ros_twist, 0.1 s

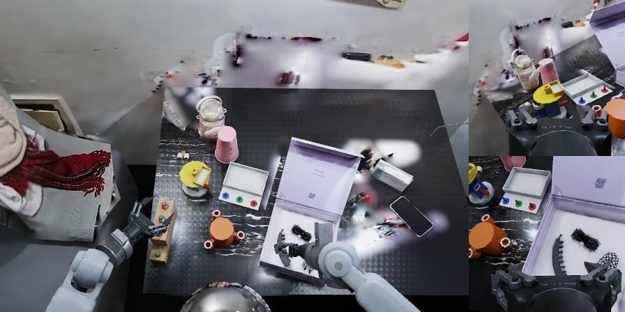R 347 -181 122, 40 25 -88, 11 -97 -22, 102. L 440 208 188, 78 -48 -40, -59 -78 -23, 78. Camera -31 -5 1344, 49 0 -87, 3 -100 1

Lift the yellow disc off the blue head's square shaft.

right_twist: {linear: {x: -0.111, y: 0.078, z: 0.057}, angular: {x: 0.01, y: 0.48, z: 0.13}}
right_gripper: {position: 0.102}
left_twist: {linear: {x: 0.020, y: -0.013, z: -0.009}, angular: {x: 0.26, y: 0.05, z: -0.36}}
left_gripper: {position: 0.071}
